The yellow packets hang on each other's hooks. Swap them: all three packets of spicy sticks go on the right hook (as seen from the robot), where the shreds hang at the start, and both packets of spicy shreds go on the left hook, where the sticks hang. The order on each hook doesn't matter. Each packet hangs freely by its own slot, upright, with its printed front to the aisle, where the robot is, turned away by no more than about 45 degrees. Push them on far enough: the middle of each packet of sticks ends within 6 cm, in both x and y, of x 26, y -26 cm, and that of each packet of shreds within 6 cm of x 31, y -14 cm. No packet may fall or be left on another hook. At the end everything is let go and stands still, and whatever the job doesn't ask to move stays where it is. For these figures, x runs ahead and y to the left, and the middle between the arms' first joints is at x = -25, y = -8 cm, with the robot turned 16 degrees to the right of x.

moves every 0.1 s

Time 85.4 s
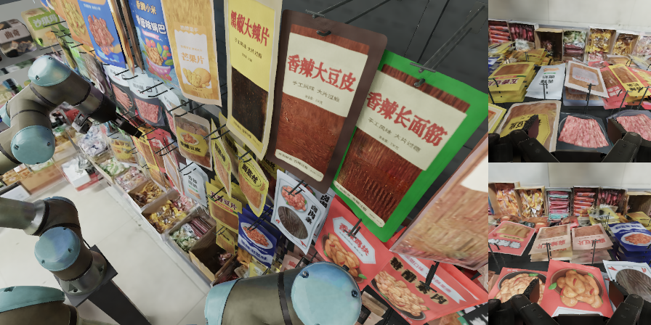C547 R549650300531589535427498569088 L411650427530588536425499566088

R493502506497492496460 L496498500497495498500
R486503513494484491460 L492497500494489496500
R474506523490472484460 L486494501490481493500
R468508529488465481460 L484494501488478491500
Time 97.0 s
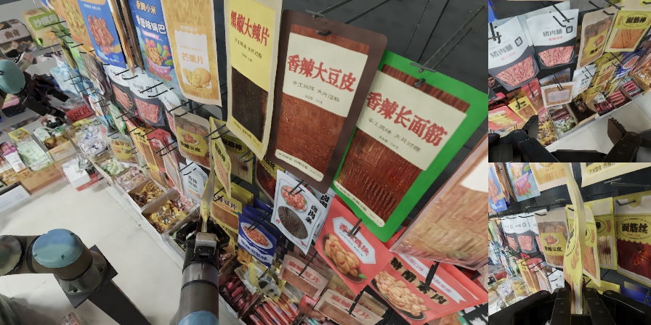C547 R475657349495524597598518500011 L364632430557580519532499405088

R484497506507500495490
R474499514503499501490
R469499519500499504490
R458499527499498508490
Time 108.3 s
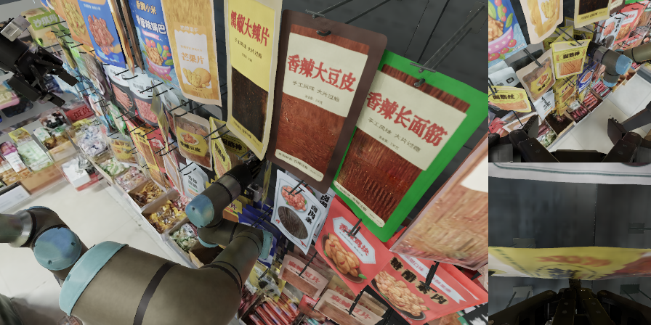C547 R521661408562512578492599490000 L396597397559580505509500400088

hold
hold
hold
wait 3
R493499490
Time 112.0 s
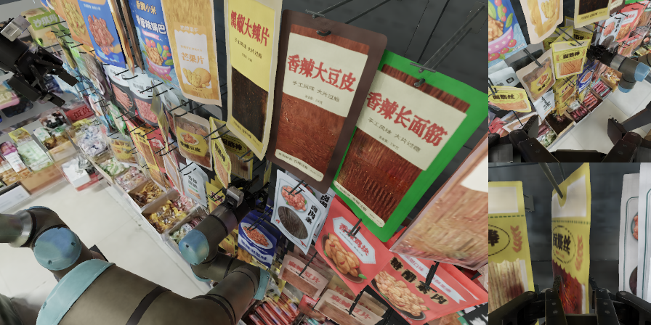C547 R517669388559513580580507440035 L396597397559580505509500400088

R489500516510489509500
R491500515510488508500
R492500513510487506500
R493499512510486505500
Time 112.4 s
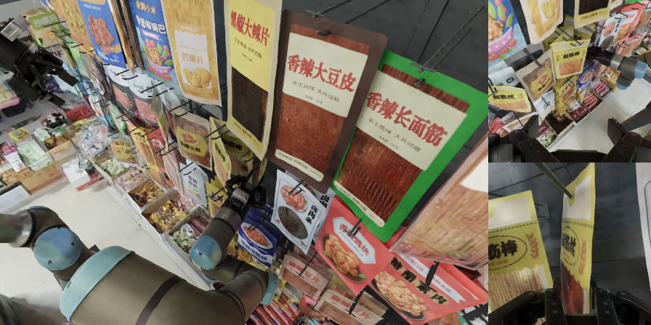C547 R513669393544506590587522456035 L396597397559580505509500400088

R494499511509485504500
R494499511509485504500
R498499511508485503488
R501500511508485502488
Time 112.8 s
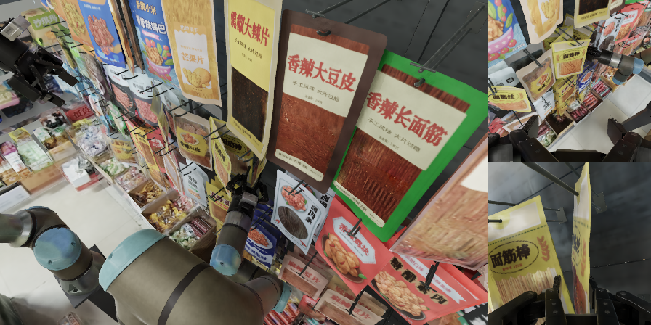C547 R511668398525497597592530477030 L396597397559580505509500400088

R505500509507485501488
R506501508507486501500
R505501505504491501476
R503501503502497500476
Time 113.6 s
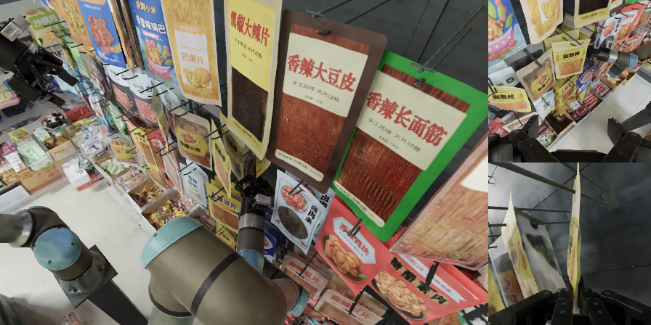C547 R513669400511490599594532493007 L396597397559580505509500400088

R501500500500500500493
hold
hold
hold
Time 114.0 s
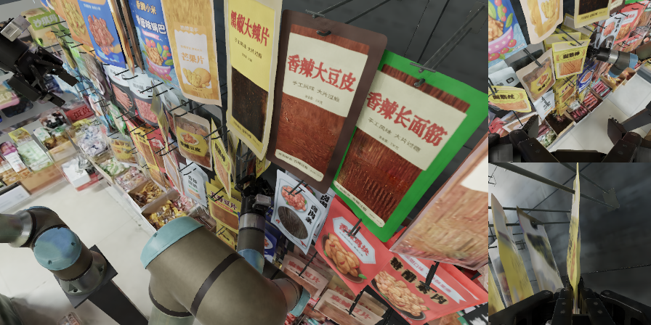C547 R513669400510490599594532493007 L396597397559580505509500400088

hold
R500498499501498499493
R500497497502496498493
R495497491502495498493
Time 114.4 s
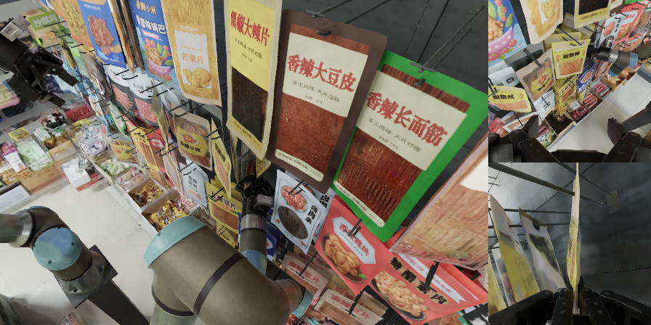C547 R513668399507489599595531497007 L396597397559580505509500400088

R490499486501495499493
R486499483501495499493
R486498483502495498493
R486498483502496498493
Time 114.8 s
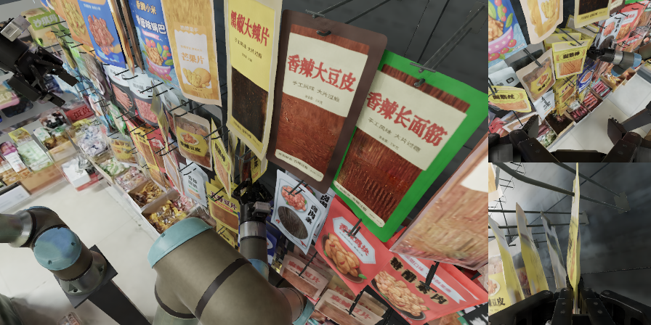C547 R508668394501487599596529503007 L396597397559580505509500400088

R486498483501497499493
R489499480498498497493
R492500477495498494493
R496501475492498490493
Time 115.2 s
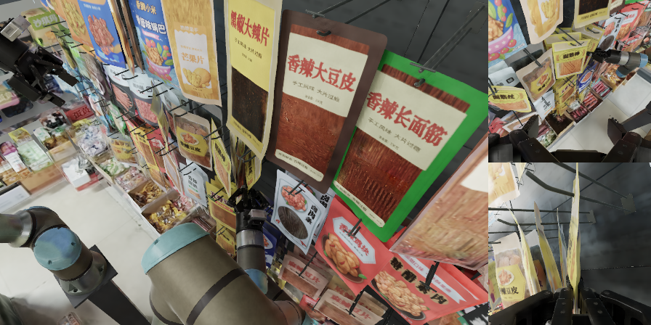C547 R504668386497491600597525505007 L396597397559580505509500400088

R498500476491498488493
R501499476489499487493
R503499476489500487493
R502499485493500491493
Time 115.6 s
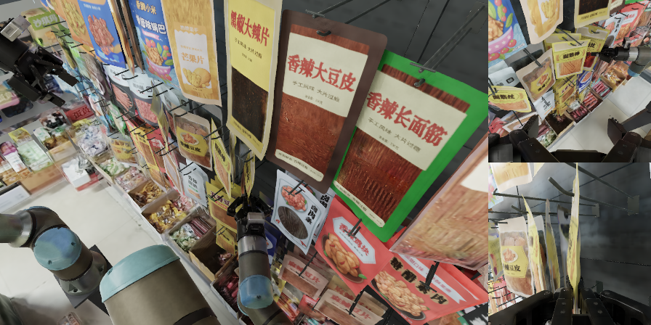C547 R505668378496505600599510504007 L396597397559580505509500400088

R501499494497500496493
hold
hold
hold
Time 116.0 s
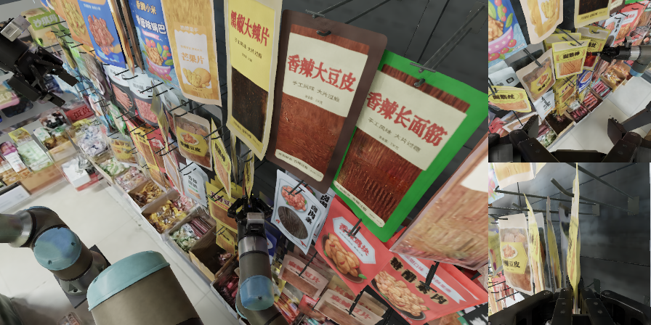C547 R505668377496507600600509503007 L396597397559580505509500400088

hold
hold
hold
hold
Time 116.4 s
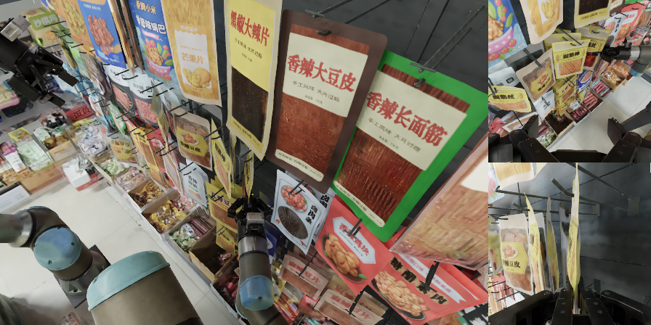C547 R505668377496507600600508503007 L396597397559580505509500400088

hold
hold
hold
hold
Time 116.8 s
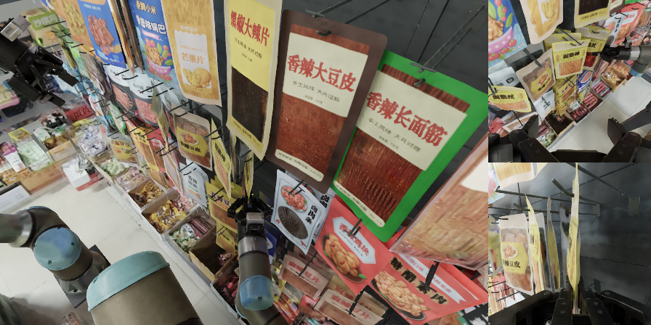C547 R505668377496507600600508503007 L396597397559580505509500400088

hold
hold
hold
hold
hold
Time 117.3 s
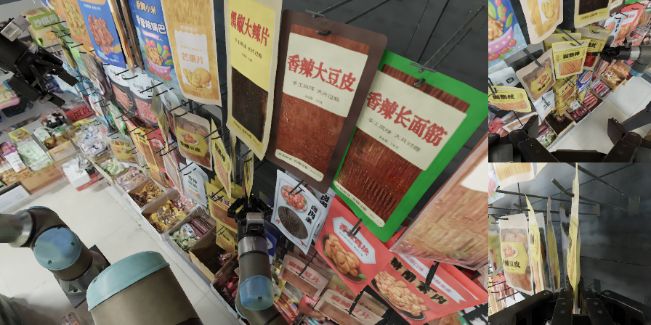C547 R505668377496507600600508503007 L396597397559580505509500400088

hold
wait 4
R502498489492499496493 L508504498503507502462
R502498488491499496493 L508504498503507502462
R504494480487499492493 L514507497504513504463
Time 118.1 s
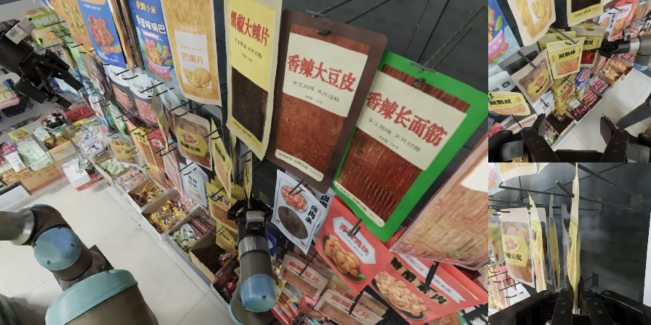C547 R505667374495514599600505504007 L398598396558581504502503400072

R503498487491500495493 L508504499502507503478
R491492480487500504493 L516509497504515505494
R480492480485501516493 L520511496506519507500
R472484475482502521493 L528515494508526509500
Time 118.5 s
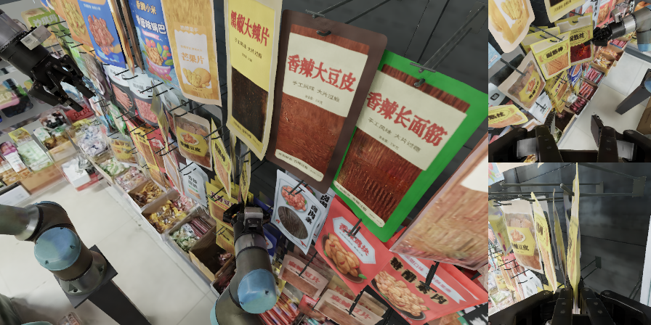C547 R501665367493532594599515502007 L404602395552585497481508402050

R474482477482502520493 L528514494508525509500
R476479479483502520493 L527515494507525509500
R477478480483502519493 L527515494507526509500
R482479484487502515493 L527515494508526509500
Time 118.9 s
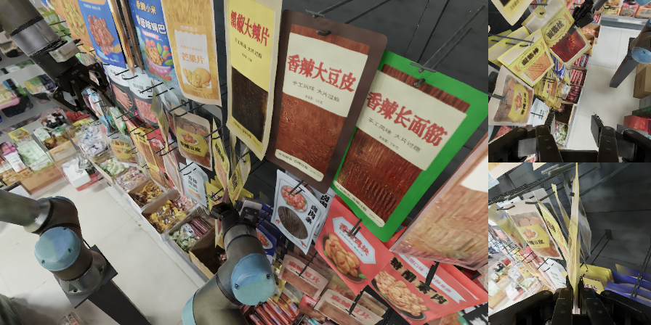C547 R492658359485549586592540494007 L414607392540591490449513415050

R485482486490501511493 L527514494508526509500
R490489491496501506493 L527514494508525509500
R493493493 L527515495507526509500
R495499494 L527515494507526508500
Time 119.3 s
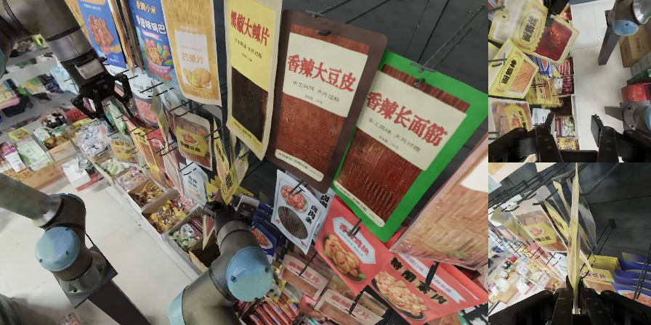C547 R488654356482553583588546490007 L423612390527596489426514435050

R494501493 L527515495508526509500
R490506487 L528514494508525509500
R486510482 L528514495508525509500
R484510481503500495493 L527514494507525509500
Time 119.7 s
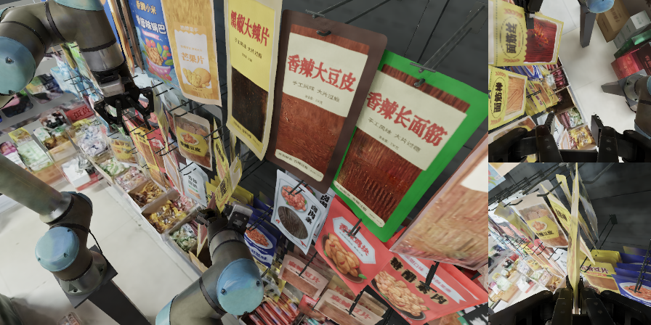C547 R483656351482553583589545491007 L434618388511599493406508468050

R485508483507499491493 L527515495508526509500
R489503489514499484493 L523513496507522508500
R493500493518499480493 L520511497506519506500
R495498496520500478493 L511505498503510503500
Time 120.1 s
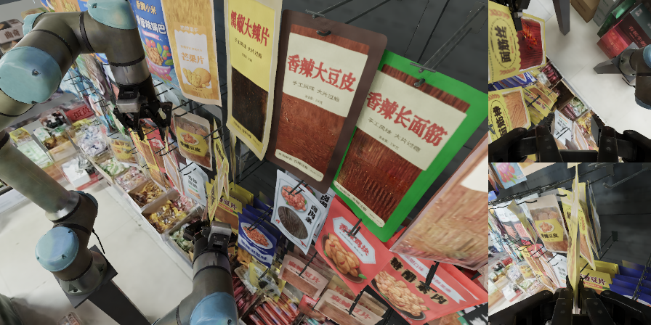C547 R479657347490540591596527498007 L442623386501600500400501495050

R496497496519499479493 L505502499501504501500
R496498498515499484493
R495498500511500487493
R493499503507500493493
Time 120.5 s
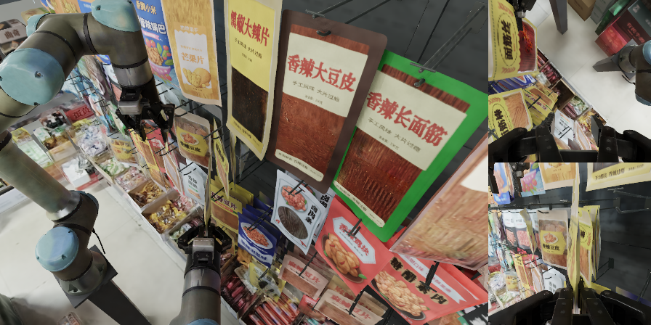C547 R477657346496525597600508502007 L443623386501600500400501496050

R492500505505500495493
R490501509502500498493
R489502510501500498493
R484502515
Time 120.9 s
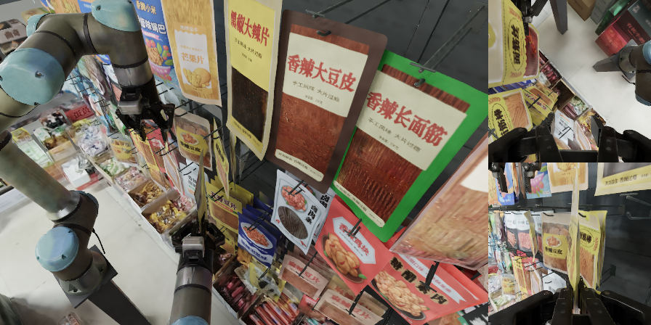C547 R474656349497521598600503502007 L443623386501600500400501496050

R481502517501500499493
R472502526
R467502530501500499493
R460503537500499499493
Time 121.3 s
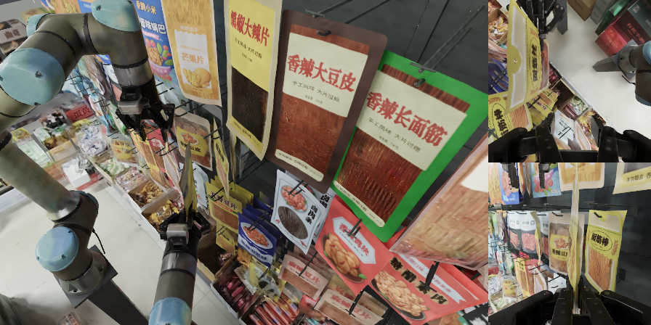C547 R464657357497520598600501502007 L443623386500600500400501496050

R457502538500499498493
R457502539
R458502538501499498493
R468502529
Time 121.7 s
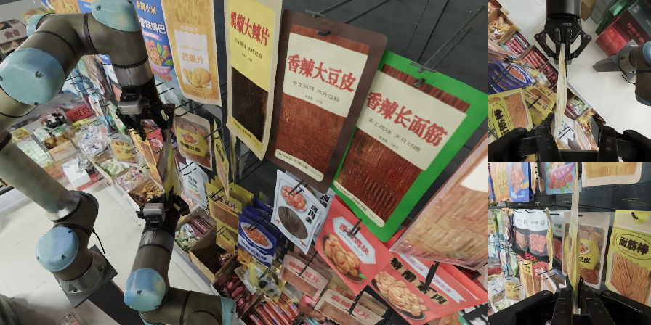C547 R449658371497520598600499504007 L443623386501600500400501496050

R476502522
R490501510
R496500505
hold
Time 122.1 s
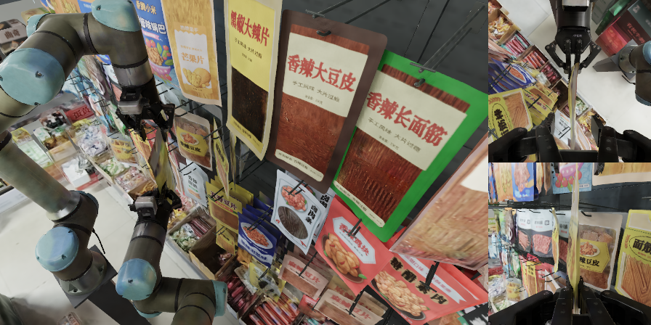C547 R443659377496520598600498504007 L443623386501600500400501496050

hold
L500511500500500500490
L500521500500500500490
L499532499500501500490
L499535499
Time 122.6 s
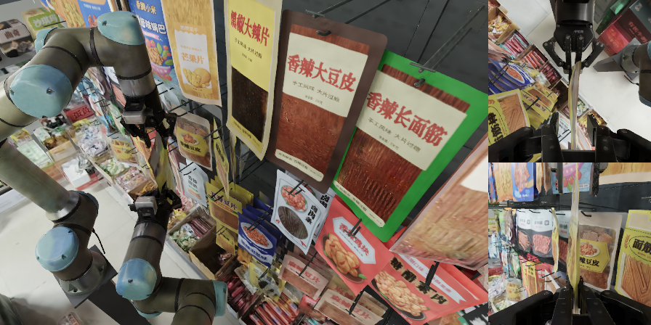C547 R443659377496520598600498504007 L443631386501600500400501496040

L499532499
L500525499
L500513499500500501460
L500505499500500501460
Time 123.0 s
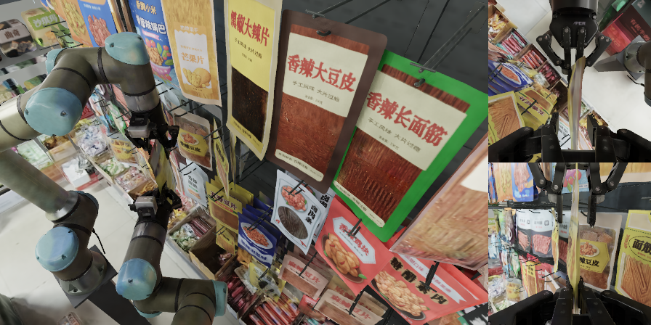C547 R443659377496520598600498504007 L443639386500600500400500497040

L499500500500500500461
L500500500500500500476
L500500500500500500492
hold
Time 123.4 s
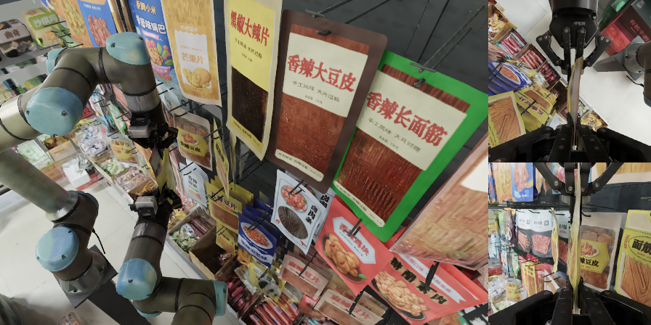C547 R443659377496520598600498504007 L443639386500600500400500496003

hold
hold
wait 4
R500500500500500500528
R500500500500500500528
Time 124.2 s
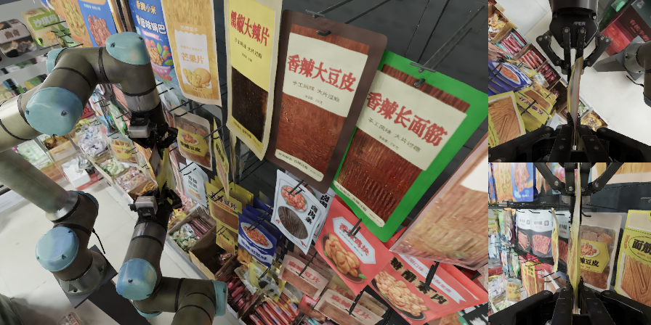C547 R443659377496520598600498504011 L443639386500600500400500496002

R500500500500500500528
R500500500500500500519
R500500500500500500506
hold
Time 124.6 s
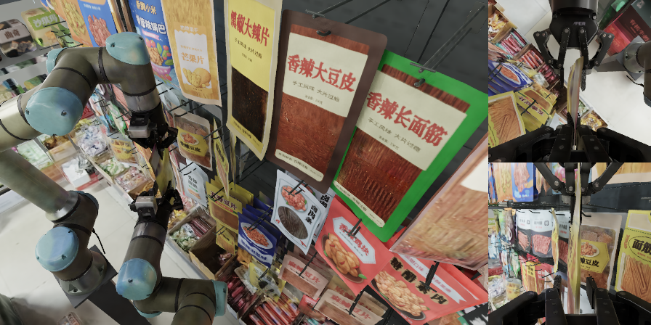C547 R443659377496520598600498504035 L443639386500600500400500496002

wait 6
R500500488 L495498512
R501500475 L490495524500499500498
R517506469502504500520 L475485526500489500498
R533512473504509501520 L464477518500481500498
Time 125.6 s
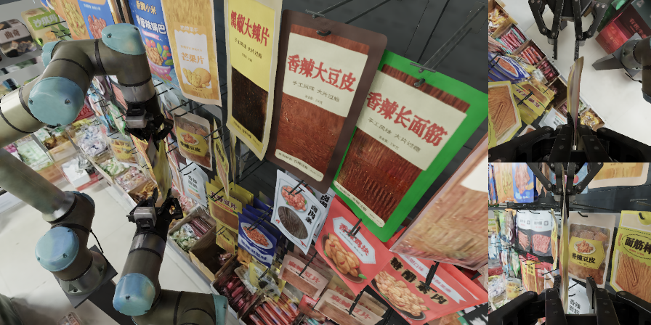C547 R446659369499518598600498501041 L437636393500600500401500489002

R547516490504510501520 L455472511500474500498
R551515504504508501508 L454472510500474500498
R553514519502503501500 L455471508499472498498
R552512522501499501500 L456470507498471496498
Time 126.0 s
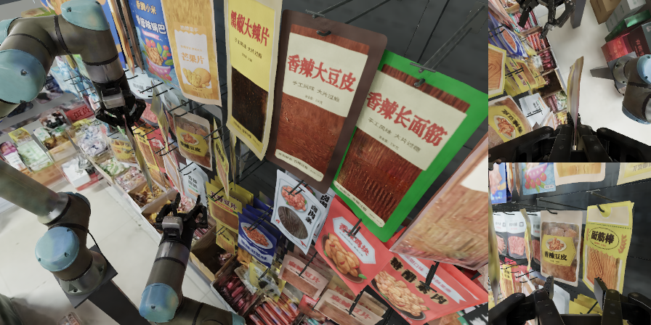C547 R464665370507513599600500493055 L420626397501600500410501456002

R551510524499497500500 L465472503495469491498
R550509524500496500500 L472474501493469487498
R539507519 L480475499492470484498
R530505515 L481474499492471483498
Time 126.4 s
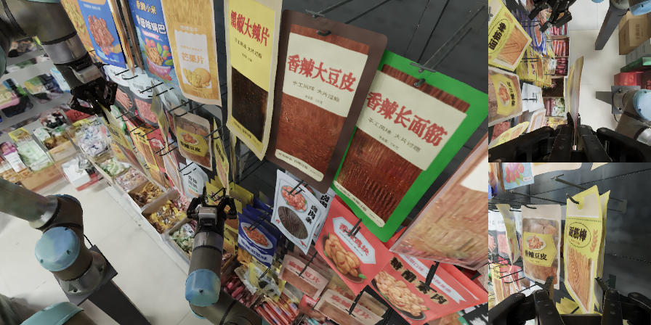C547 R481667378502513599600500498055 L410616397518598494434508425002

R514503507 L482475499492471483498
R507502503 L481476500491471483498
L482476500491471484498
L482476500491471484498
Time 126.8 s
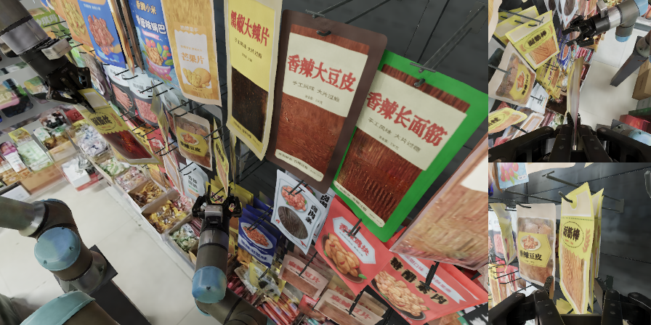C547 R484668379502513599600500498055 L403607397541591495468509406002

L482476500492470484498
L481476500492471484498
L484480500494476487498
L488484500495482490498
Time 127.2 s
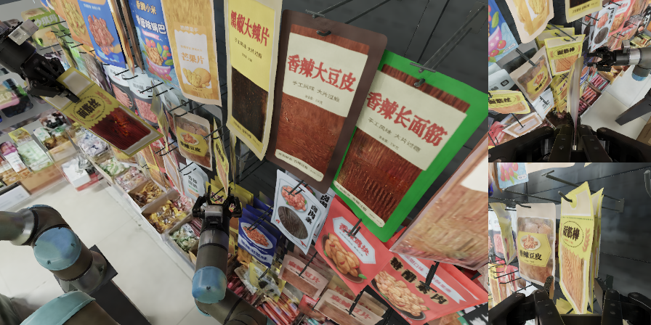C547 R484668379503514599600500497055 L397599397557582503503502400002

L494492500497490494498
L498497500499496497498
hold
hold
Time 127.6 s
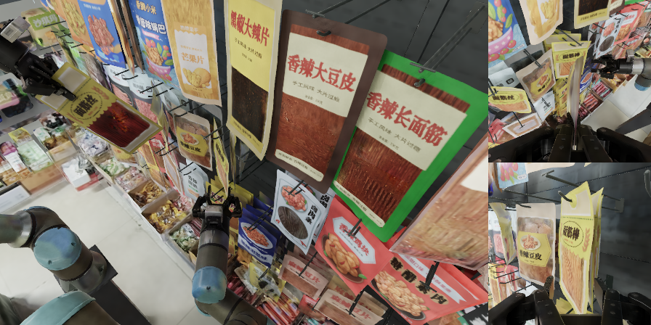C547 R484668379503514599600500497055 L396598397560580506509500400002

hold
hold
R505500509500497500491
R510500518500496500491
R515499528500494500491
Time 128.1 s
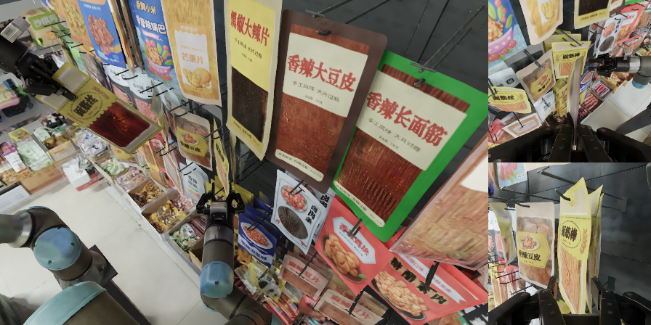C547 R486668383499514599600500501046 L396598397560580506509500400002

R516499532500494500500
R510499530500495500478
R503500526500497500478
R494500521500499500478
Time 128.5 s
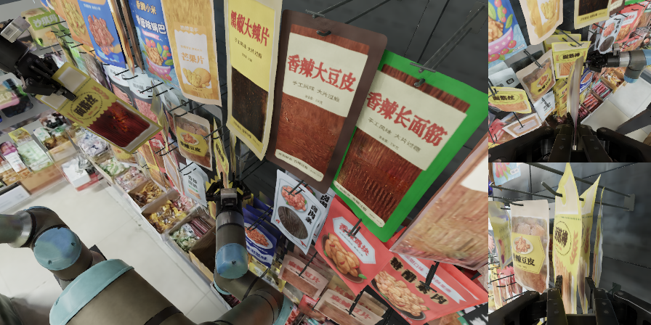C547 R489668394494514599600500506027 L396598397560580506509500400002

R491500519500500500493
R488500517
R488500516500501500500
R493500510500501500476
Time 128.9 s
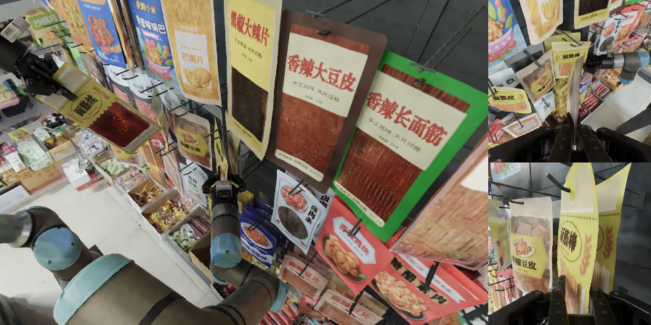C547 R485668400494514599600500506024 L396598397560580506509500400002

R497500504500501500476
R500499500500500500476
R500499500500500500490
R499499500500500500490
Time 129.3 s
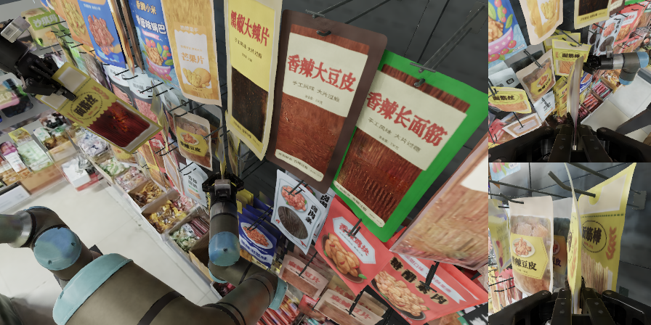C547 R485668400495514599600500505009 L396598397560580506509500400002

R500499500500500500490
hold
hold
hold
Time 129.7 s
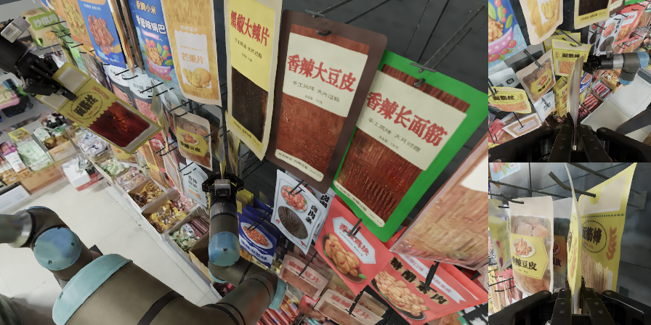C547 R485668400495514599600500505009 L396598397560580506509500400002

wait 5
R495499495499501501491
R491497491497502502491
R480495483490500511491
R475493478484498519491
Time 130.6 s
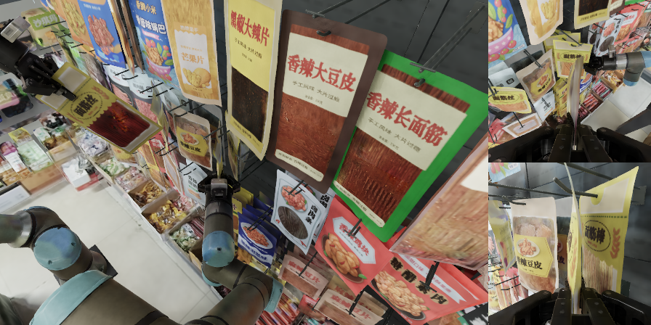C547 R481667396494521598600509504009 L396598397560580506509500400002

R469489476483497525491
R470487479485498526491
R470485484488500528491
R469481486489501529491
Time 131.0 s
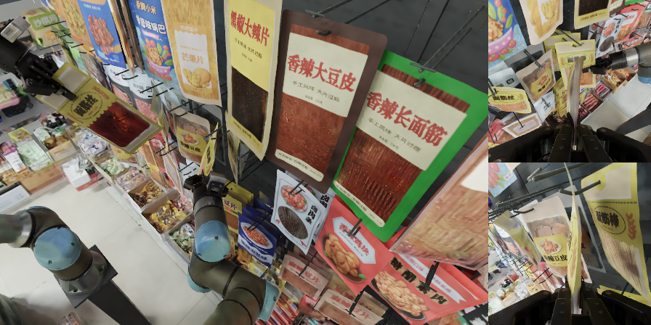C547 R470662389482535592590543501009 L396598397560580506509500400002

R469479490492503530491
R469476492494504530491
R471475494495506529491
R471472494495506529491
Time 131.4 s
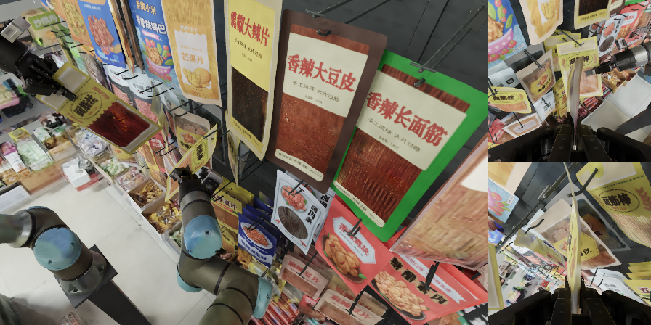C547 R460654386475534591571570493009 L396598397560580506509500400002

R481480497497504518491
R489488499499502508491
R492498497
R488501492
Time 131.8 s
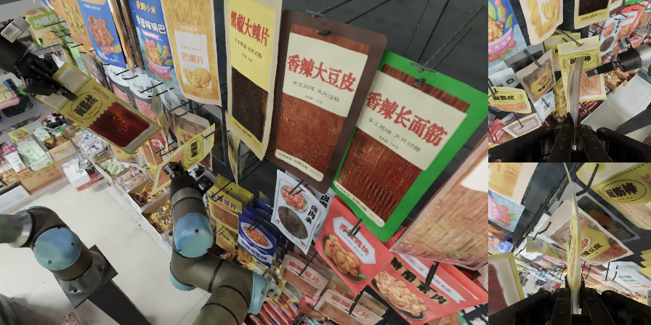C547 R454649385474532591558580489009 L396598397560580506509500400002

R482504486
R479505482
R484511474501499494491
R492518467503498488491
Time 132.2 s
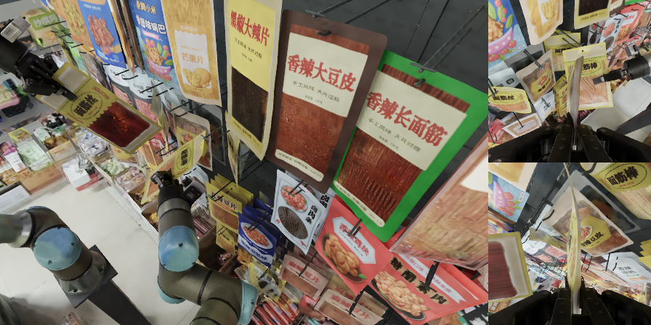C547 R449650379474532591559580489009 L396598397560580506509500400002

R513523463504498479491
R530524463505499475491
R546521467504500472491
R550519470504501472491
